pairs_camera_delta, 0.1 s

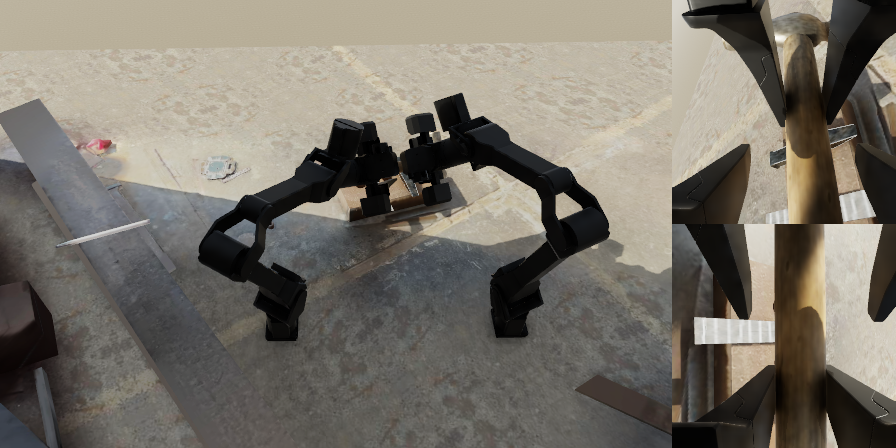R 152 -123 1334, -54 12 83, -22 -97 0, 19. L 112 -120 1315, 66 -15 73, 19 98 3, 52. Camera 1097, -1 -66 -75

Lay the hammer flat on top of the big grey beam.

R: position x=+0 y=+0 z=+0 grip=-19 | L: position x=+2 y=+1 z=+9 rotation rx=+0.0 ry=+0.0 rz=+0.1 grip=-42
